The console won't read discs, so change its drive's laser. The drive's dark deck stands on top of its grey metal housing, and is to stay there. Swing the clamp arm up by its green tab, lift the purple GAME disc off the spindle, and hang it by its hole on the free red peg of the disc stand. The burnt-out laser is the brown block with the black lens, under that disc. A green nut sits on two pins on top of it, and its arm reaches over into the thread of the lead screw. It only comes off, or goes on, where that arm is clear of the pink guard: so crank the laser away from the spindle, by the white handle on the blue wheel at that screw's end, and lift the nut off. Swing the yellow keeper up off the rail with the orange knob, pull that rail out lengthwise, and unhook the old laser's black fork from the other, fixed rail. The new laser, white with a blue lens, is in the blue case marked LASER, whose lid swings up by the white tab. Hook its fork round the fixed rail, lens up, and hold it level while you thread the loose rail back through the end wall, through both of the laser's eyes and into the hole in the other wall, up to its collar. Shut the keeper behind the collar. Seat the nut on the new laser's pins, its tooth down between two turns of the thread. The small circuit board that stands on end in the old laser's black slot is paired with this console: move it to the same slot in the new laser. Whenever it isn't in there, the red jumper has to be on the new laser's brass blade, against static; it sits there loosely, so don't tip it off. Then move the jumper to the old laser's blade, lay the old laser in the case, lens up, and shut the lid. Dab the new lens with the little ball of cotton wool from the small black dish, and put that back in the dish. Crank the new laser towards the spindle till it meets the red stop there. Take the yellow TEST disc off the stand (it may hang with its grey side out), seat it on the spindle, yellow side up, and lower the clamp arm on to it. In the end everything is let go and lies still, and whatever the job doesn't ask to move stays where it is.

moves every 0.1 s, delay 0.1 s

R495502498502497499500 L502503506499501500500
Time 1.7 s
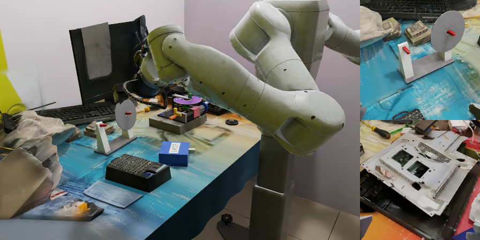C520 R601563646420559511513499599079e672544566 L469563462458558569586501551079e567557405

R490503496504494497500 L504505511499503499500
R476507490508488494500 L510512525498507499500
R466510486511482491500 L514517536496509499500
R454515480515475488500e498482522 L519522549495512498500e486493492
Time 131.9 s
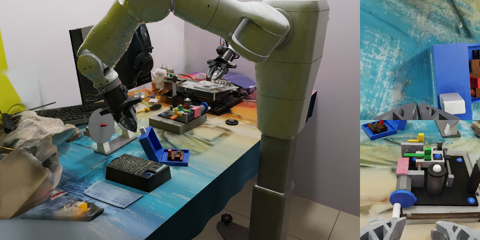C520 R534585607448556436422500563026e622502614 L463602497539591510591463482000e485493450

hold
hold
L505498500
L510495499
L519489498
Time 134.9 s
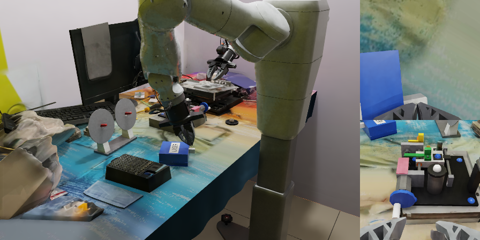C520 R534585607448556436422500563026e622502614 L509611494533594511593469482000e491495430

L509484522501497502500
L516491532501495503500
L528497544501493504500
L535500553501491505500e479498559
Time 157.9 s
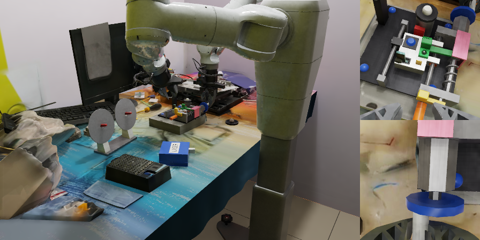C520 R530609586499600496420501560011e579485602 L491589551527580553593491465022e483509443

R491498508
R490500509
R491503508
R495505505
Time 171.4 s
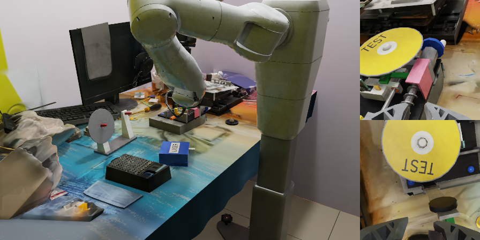C520 R496569598492600494426490433023e576477595 L512593544512548587594523474011e486504436

R483497493511486501500e489501493 L484496486498497484500
R490500494507491501500 L489498491499498490500
R493500495504495501500 L492498495500498494500
R497500498 L497500497500499497500
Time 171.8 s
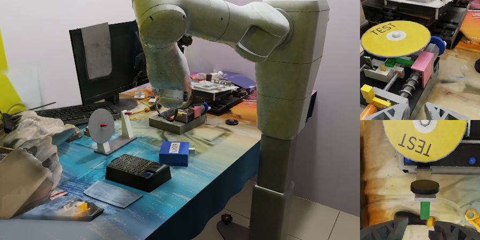C520 R490568596490599507439499421023e572477592 L507592539519547586597502477011e490504428

R499500498 L498499499
hold
hold
hold
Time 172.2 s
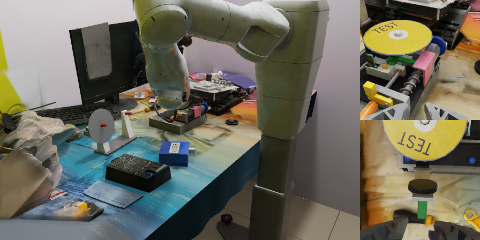C520 R490568596490599508440500420023e572477592 L506592539519547586598500478011e491504427

hold
R499505500
R498510501
R498521501500500499500
R497527501
R499524501
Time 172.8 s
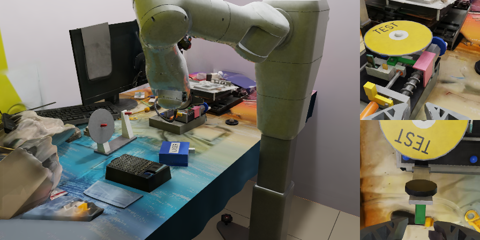C520 R489573596489599508440500420023e570479592 L506592539519547586598500478011e491504427

R500516501
R500507501
R500503501
hold
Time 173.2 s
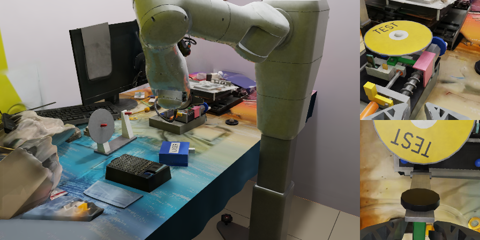C520 R488578596490599508440500420023e568482593 L506592539519547586598500478011e491504427

hold
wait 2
R500500500500500499484
R500500500500500499484
R501500500500500500491
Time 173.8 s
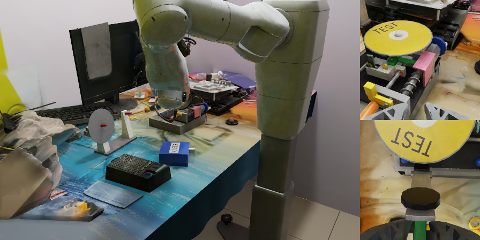C520 R488578596491599508440501420009e568482592 L506592539519547586598500478011e491504427

hold
hold
hold
R505499496501500501500
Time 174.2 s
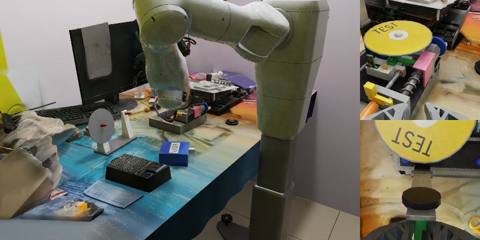C520 R488578596490599508440500420009e568482593 L506592539519547586598500478011e491504427

R510499492502500503500
R518500486504499505500
R524501482505499506500
R527505479505499506500
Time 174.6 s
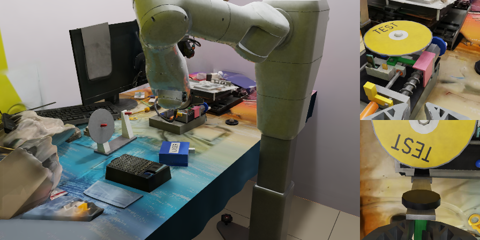C520 R492578593484598513440500420009e573479594 L506592539519547586598500478011e491504427

R527509480505499506500
R525514481505499506500
R524518482505499506500
R521522484505499507500
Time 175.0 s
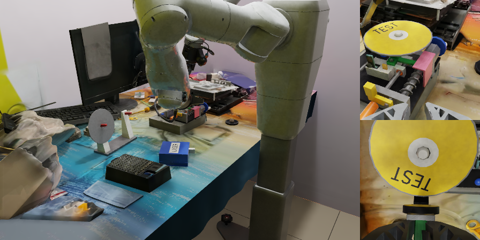C520 R501582587473594521440501420009e579475595 L506592539519547586598500478011e491504427

R519525486505499506500
R516529488505499506500
R513531490505499506500
R510525493503499503500
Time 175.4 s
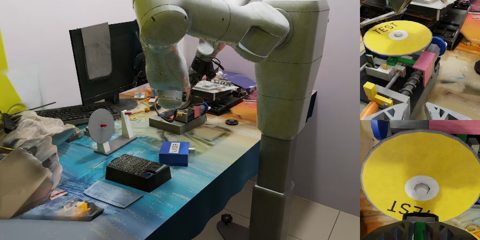C520 R507592582461587529440500420009e576477595 L506592539519547586598500478011e491504427

R506518496502499501500
R503510498
R503505498
R502502499
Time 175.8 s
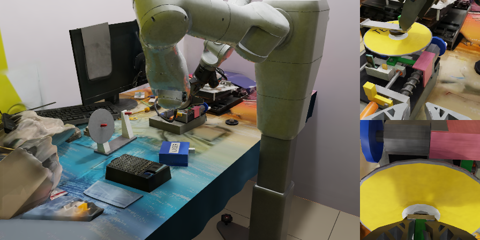C520 R508596582459586531441501420009e572480594 L506592539519547586598500478011e491504427

R502502499
R502502499
R502502499
R502502499
R502502499
R501501499
R501501499
R501503499
R501505499
R501506500
R500505500
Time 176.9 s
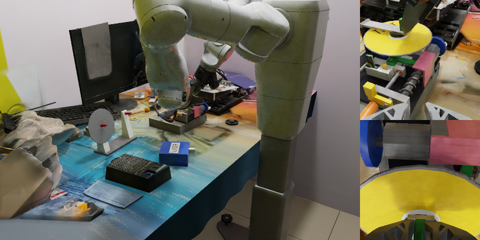C520 R509597581460586531441501420009e572480594 L506592539519547586598500478011e491504427

R499503500
R499502500
R500502500
R500502500
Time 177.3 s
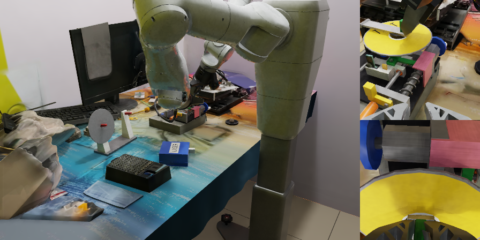C520 R509598581460586531441501420009e571481594 L506592539519547586598500478011e491504427

R499502500
R499502500
R500502500
R500502500
R500501500499500500517
R500500500499500500517
R501500502500501500511
R502501503
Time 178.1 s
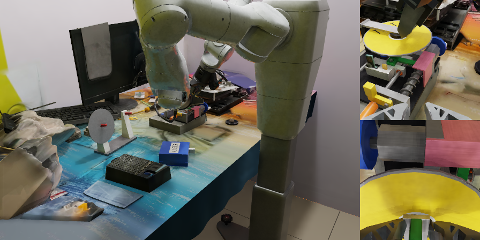C520 R508598581459586530441500419024e572481594 L506592539519547586598500478011e491504427

R504496501
R505491499
R506477498
R506466498
